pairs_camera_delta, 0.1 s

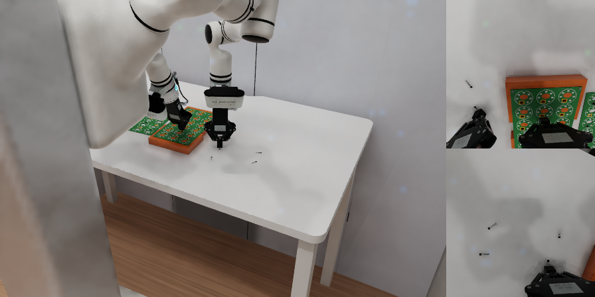R -10 -13 1192, -2 85 53, -100 -2 -1, 1. L -122 -66 1219, 18 56 81, -90 -24 37, 1. Camera 642, 0 -84 -54

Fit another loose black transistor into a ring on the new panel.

R: position x=+1 y=-6 z=-5 rotation rx=-3.4 ry=+8.3 rz=+11.5 grip=-1 | L: position x=+0 y=+4 z=+1 rotation rx=-0.1 ry=+0.0 rz=+0.0 grip=-1
